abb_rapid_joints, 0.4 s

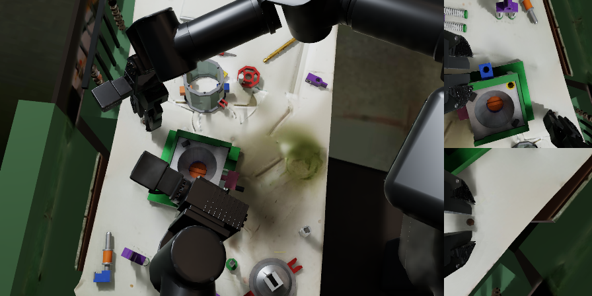R joints 104 -162 -91 -50 -51 55 29, 592 -149 24, 17 20 -97, 76 -65 0, 23. L joints -96 42 -100 -116 154 24 67, 405 52 202, 24 -14 -96, -23 -97 8, 7. Camera 304 198 1105, 8 -29 -96, -97 -26 0
T_ROB_R: MoveAbsJ [103.6,-161.6,-91.2,-49.8,-50.5,55.2,29.1], vmax, fine, tool0;
T_ROB_R: g_MoveTo 23.2;
T_ROB_L: MoveAbsJ [-95.9,42.5,-100.5,-116.1,154.4,23.8,67.1], vmax, fine, tool0;
T_ROB_L: g_MoveTo 6.6;

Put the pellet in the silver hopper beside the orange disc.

T_ROB_R: MoveAbsJ [104.7,-163.6,-90.6,-45.9,-49.6,53.2,30.2], vmax, fine, tool0;
T_ROB_R: g_MoveTo 22.2;
T_ROB_L: g_MoveTo 6.3;
